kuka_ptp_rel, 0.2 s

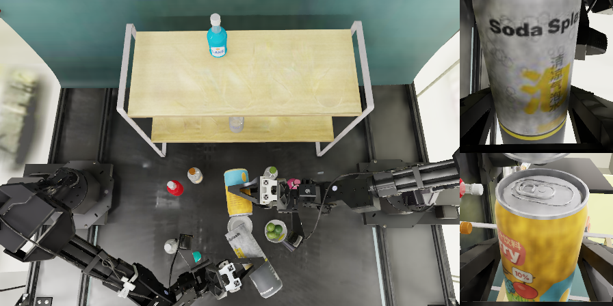R joints 7 -4 48 15 -38 -102, -25 -11 222, 4 99 -13, -2 13 99, 54. L joints -38 22 11 -81 -62 -35, -174 -52 218, 41 -90 -15, 9 -13 99, 50. Camera -117 -4 894, 27 2 -96, 0 -100 -2

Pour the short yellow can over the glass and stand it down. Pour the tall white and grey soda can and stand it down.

R: PTP_REL {A1 -1.10, A2 0.71, A3 -0.12, A4 -5.67, A5 0.46, A6 0.79}
R: GRIP(13.7)
L: PTP_REL {A1 0.62, A2 0.52, A3 0.33, A4 1.93, A5 1.70, A6 -4.55}
L: GRIP(5.9)
